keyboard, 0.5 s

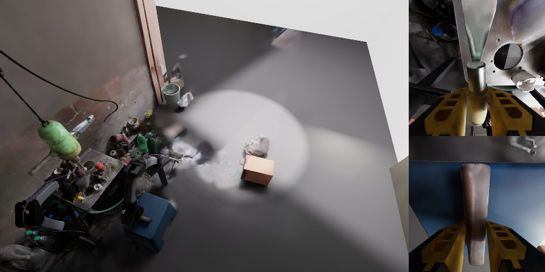R -469 1488 451, 1 100 3, 31 -3 95, 30. L -874 1328 534, 5 100 -3, 39 0 92, 29. Camera 1418, 0 78 63, 100 0 0

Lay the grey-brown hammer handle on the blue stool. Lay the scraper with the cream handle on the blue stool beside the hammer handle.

R> x29 L> x29
